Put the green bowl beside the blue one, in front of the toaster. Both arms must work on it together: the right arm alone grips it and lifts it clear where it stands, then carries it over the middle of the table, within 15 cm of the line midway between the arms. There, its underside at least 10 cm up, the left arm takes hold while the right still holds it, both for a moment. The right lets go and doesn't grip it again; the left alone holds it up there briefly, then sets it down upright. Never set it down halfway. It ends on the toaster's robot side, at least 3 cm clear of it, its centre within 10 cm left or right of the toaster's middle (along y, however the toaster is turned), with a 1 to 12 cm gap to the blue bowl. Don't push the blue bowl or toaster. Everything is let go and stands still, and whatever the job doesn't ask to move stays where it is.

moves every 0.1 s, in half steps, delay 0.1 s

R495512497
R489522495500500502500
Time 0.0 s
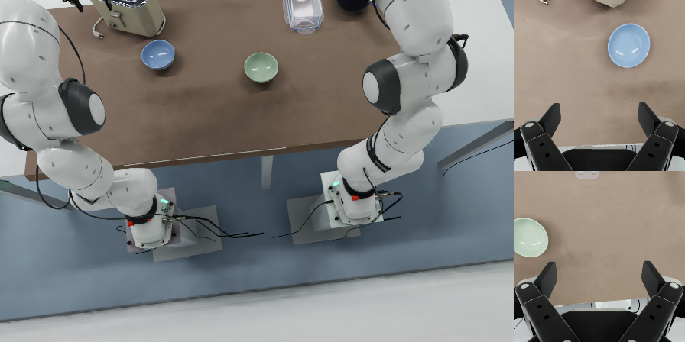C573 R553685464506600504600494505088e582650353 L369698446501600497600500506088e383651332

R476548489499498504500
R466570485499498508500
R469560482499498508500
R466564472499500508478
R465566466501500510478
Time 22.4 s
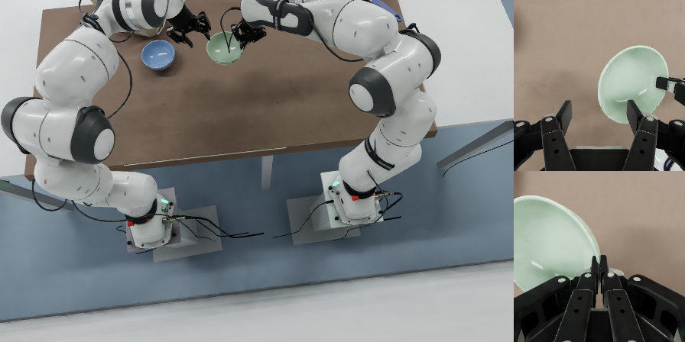C573 R480740446466594495592534517005e572652356 L446727440532594506593467516066e391649322

hold
hold
L498498498
L498498498
L496498499
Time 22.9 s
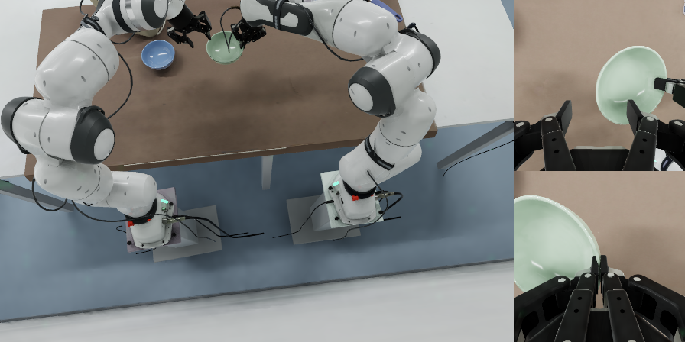C573 R480741446466594494592534517005e572652356 L446727440533594506593466517066e391649321

L496498499
L496498499
L496498499
L498498498
L498498498
L498498498
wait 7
L500512500
L500524502
L507540505504500497500
L513550506
L517552508
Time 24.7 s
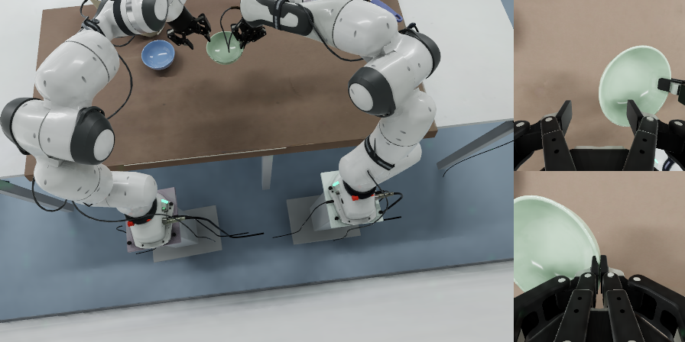C573 R480741446466594494592534517005e572652356 L446730440534594507593466516066e391649321

L519538505
L523532507
L526528511502502500500
L526528513
L526530513
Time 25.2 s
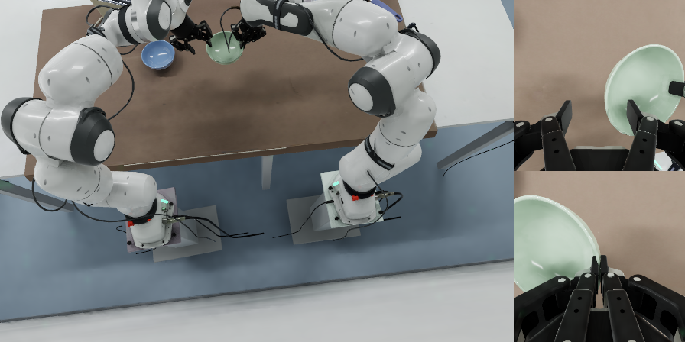C573 R480741446466594494592534517005e572652356 L446736440533594509592466516066e392649321

L526528513
L526528515
L527528517
L527528517
L527524517
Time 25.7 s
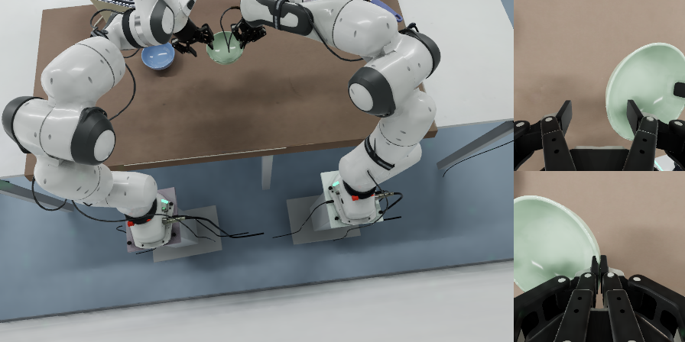C573 R480741446466594495592534517005e572652356 L447739439533594509593466516066e392649322

L524520515
L522516515500502498460
L522512513500502498460
L522512513500502498460
L522512513500502498460
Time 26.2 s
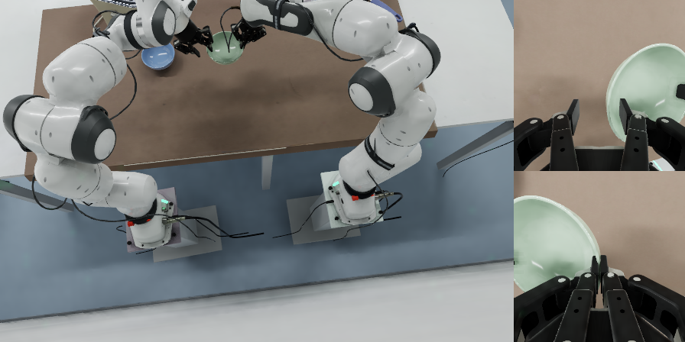C573 R480741446466594495592534517005e572652356 L448740440533594509593466516034e392649323

L520510511500502498466
L514508512498502498475
L505502509498502500485
L497502508498500500494
L497502505498500500494
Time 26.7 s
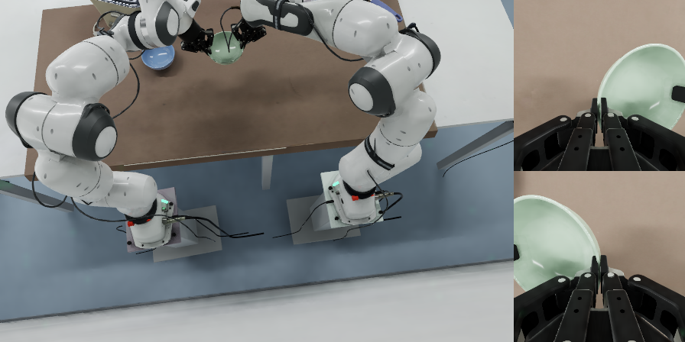C573 R480740446466594495592534517005e572652356 L451741441535593510592464515007e392650324

L496502503498500500494
R497500496 L494502501
R497500496 L494502501
R497500496 L494502501
R497500496 L494502499
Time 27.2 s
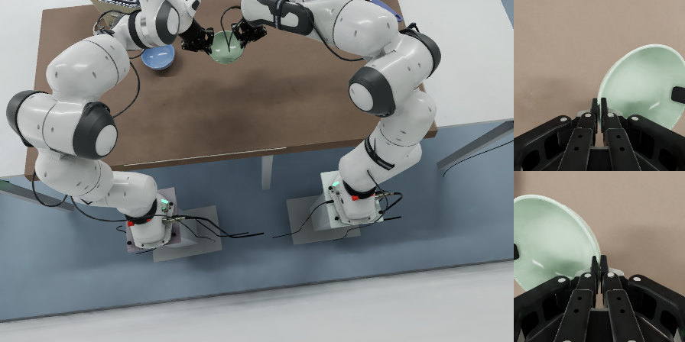C573 R481740447466594495593534517005e572652356 L451741441535593509592464516006e392650325

R497500496 L494502499
R497500496 L496502499
L496502499
L496502501
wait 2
R500498500500500500539
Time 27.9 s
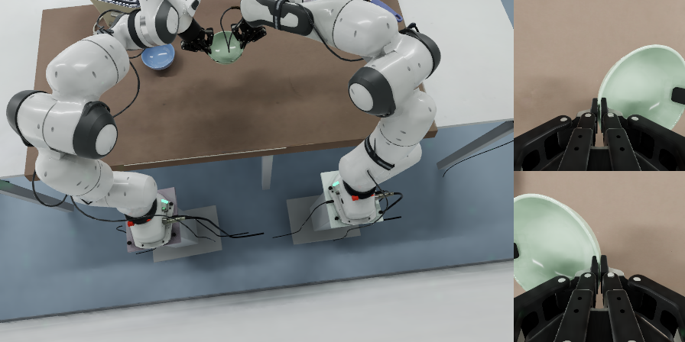C573 R480741446466594495592534517005e572652356 L450741441535593508592464516006e392650326

R500496500500500500539
R502496500500500500539
R504496501500500500526
R510490503498500498513 L506492497
R515484504 L506488497
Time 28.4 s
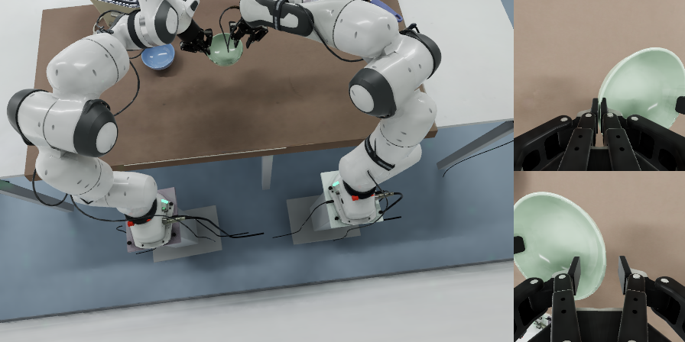C573 R479739446466594495592534518044e572652355 L449743442535593508592465516006e392650326

R525460507 L506488497
R532438512 L506488497
R540420515 L505490495
R545410518 L503494495
R543420516 L499496496
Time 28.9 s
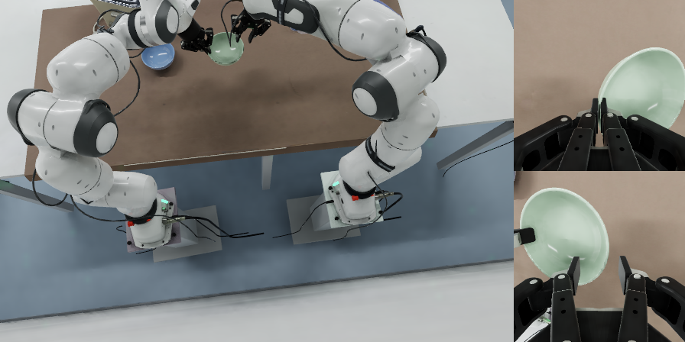C573 R482730445466594495592534518044e574651352 L450742442535593508592464516006e392650326

R541422517 L497496496
R539422517 L495498497
R533438518 L495500497
R529448518 L485504494
R527460519 L473506494
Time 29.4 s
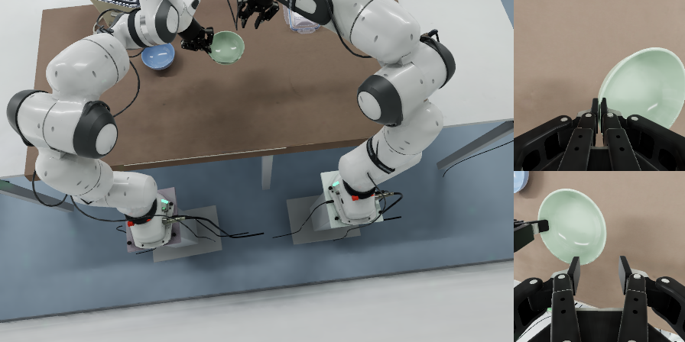C573 R488714446466594495592534519044e576649349 L451741442535593509592464515006e392650325

R521478517 L449506493
R516490516 L425506494
R514500514 L406504493
R512506514 L397504488
R510506515 L407502485496502499495
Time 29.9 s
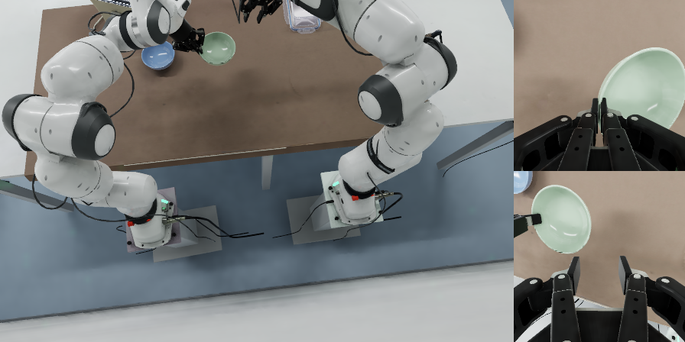C573 R491709446466594495592534518044e577649349 L438742442533594510592466516006e391649323

R506506513 L408502480495504497495
R499504510 L411502482495504495495
R495504507 L413502482495504495495
R495502505 L413502482495502493495
R496502503 L413500482495502493495
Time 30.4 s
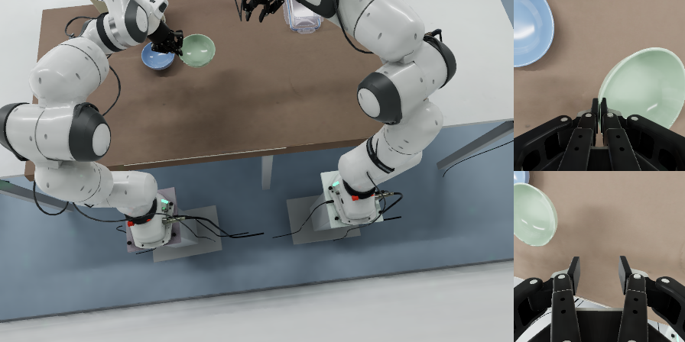C573 R491710448466594494592534517044e577650350 L420743441532594508593467517006e388649320

L417500483497502492495
L415500483497502492495
L415500483497502490495
R499500496 L417500485497502490495
R499500496 L417500485497504490495
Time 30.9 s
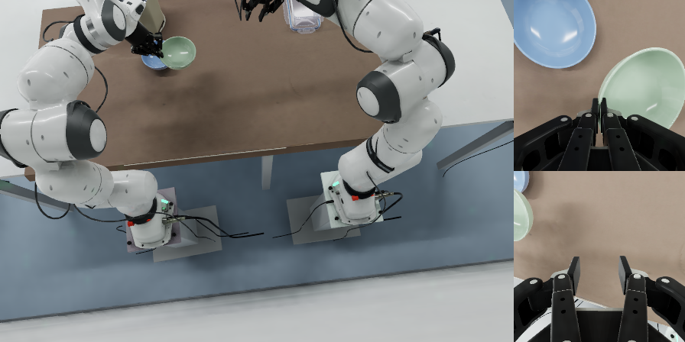C573 R491710449467594494592534517044e576650351 L404744439533594507593467517006e386649319

L415500485497504492495
L428498488497504492495
L424498490497502492495
L420498493497502492495
L433498495497504494495
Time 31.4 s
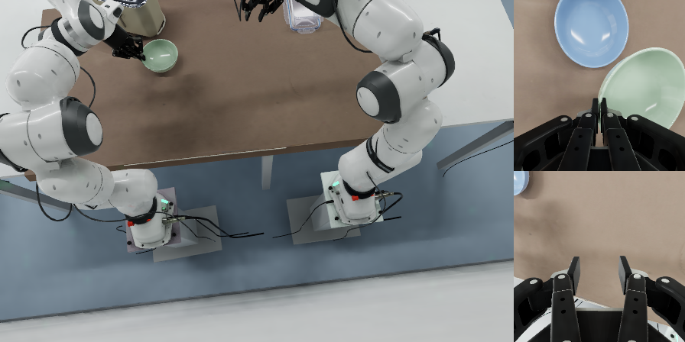C573 R491710448467594494593534517044e576650351 L388745437534594506592465518006e384649319

L427498498495504495495
L421500501495504495495
L438502505495504495495
L430508506495504497495
L422512507494506497495
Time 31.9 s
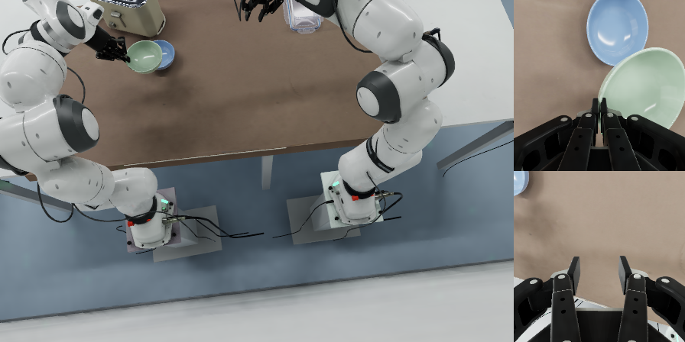C573 R491710448467594494593534517044e576650351 L374744434536593507591463519006e382649319

L410514508494506497495
L400516508494506497495
L396524508494506499495
L396530506494506499495
L404542507494506499495
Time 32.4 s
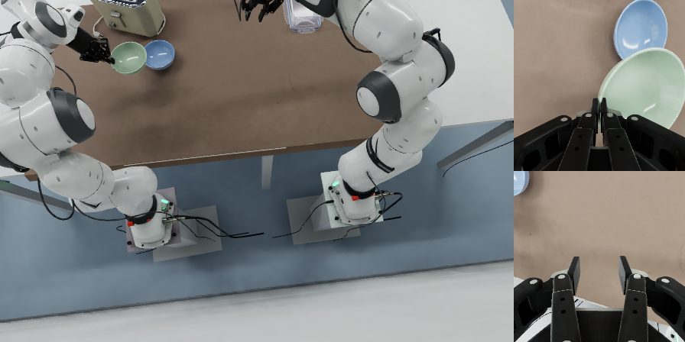C573 R491710448467594494593534517044e576650351 L360745433537593507591462519006e380649323

L408554507494506499495
L420568507494506499495
L428580508494506499495
L443590510496506499495
L456590514
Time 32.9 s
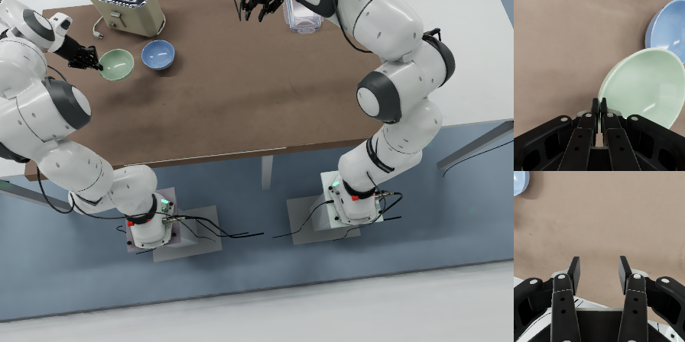C573 R491710448467594494593534517044e576650350 L346754432537593505591462519006e376651329

L468576517
L480568517
L486556516
L490550514
L494544513
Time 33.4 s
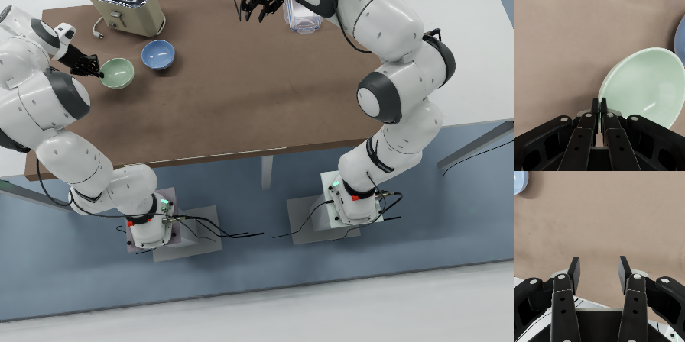C573 R491710448467594494593534517044e576650350 L342766432536593502592464518006e373653336

L496540513
L498534512
L498532514
L500532514503500494495
L500534516503500494495
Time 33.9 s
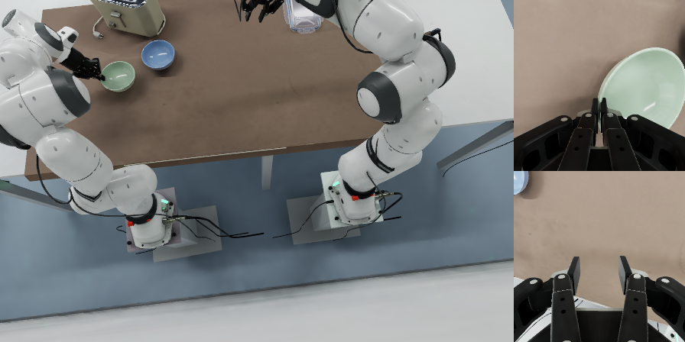C573 R491710448467594494593534517044e576650350 L341770432535594502592465518006e373654338

L500536516503498494495
L500530516503498494495
L500526516503500494495
L502520516503500494495
L502518516503500494495
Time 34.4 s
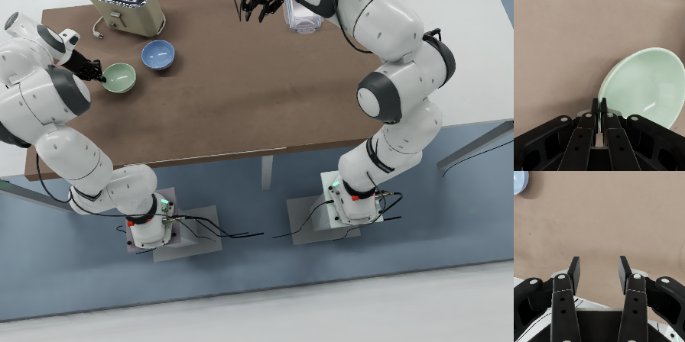C573 R491710448467594494593534517044e576650350 L341772432535594501592465518006e372655339

L502516516503500494495
L502516516503500494495
L500516514
L496512513
L495506509
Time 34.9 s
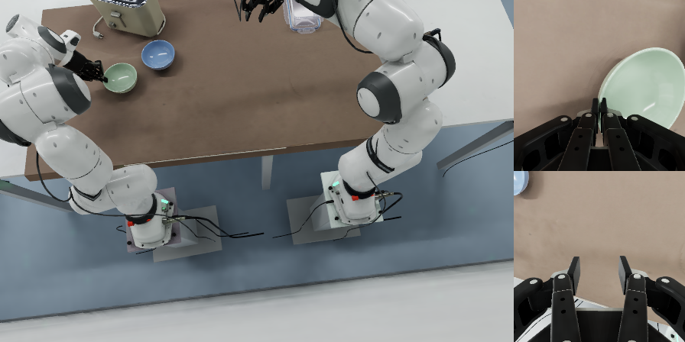C573 R491710448467594494593534517044e576650350 L342774433537593503591463518006e372655340

L497502506
hold
hold
hold
hold
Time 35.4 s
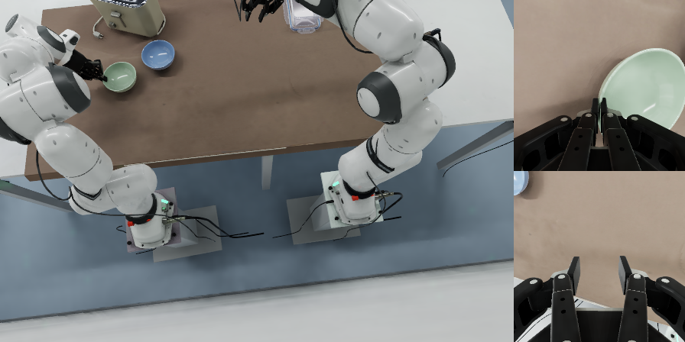C573 R491710448467594494593534517044e576650350 L341774434538593503591462517006e371656341

hold
L502500498500500500539
L501498496500500500539
L499498496500500500539
L500494498500500500526
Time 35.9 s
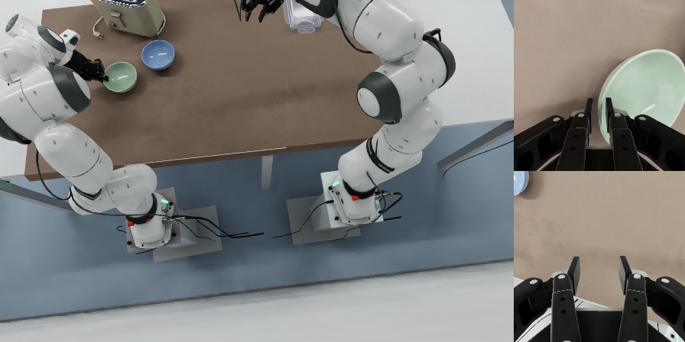C573 R491710448467594494593534517044e576650350 L341775434538592503591462518030e371656342

L494478497500500500514
L488464498
L475432495
L463406493
L452380488
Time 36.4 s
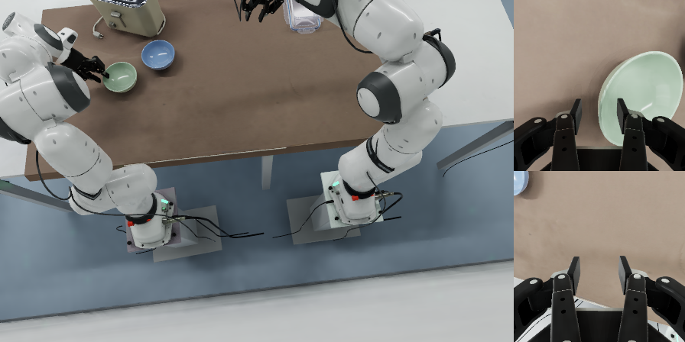C573 R491710448467594494593534517044e576650350 L340771435539592503590461517044e371656341

L445362481
L450374477499500506500
L458396473497500508500
L474434473495498509500
L484462474493498509500
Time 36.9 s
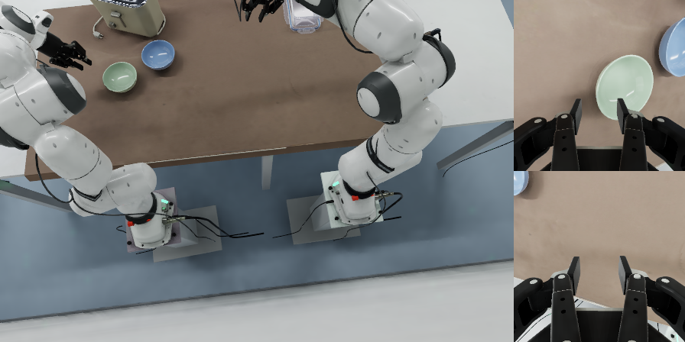C573 R491710448467594494593534517044e576650350 L332752436541591505590459516044e370655338

L491480475493498509500
L492486475493500509500
L492486475495500509500
L492486475495500509500
L497484480497498506500
